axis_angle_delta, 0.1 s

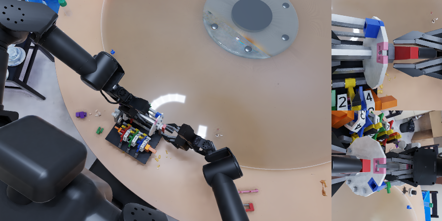R 323 -130 138, -1 87 -50, 100 1 -1, 37. L 323 -9 133, 0 -51 -86, -100 0 0, 25. Camera 162 -221 1010, 26 16 -95, 52 -85 0

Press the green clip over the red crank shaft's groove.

right position: 0.0 -0.6 0.5; rotation: 0.83 -0.30 0.48 0.1; gripper: 3.8
left position: 0.0 0.1 -0.1; rotation: 0.37 -0.51 0.78 0.1; gripper: 2.4
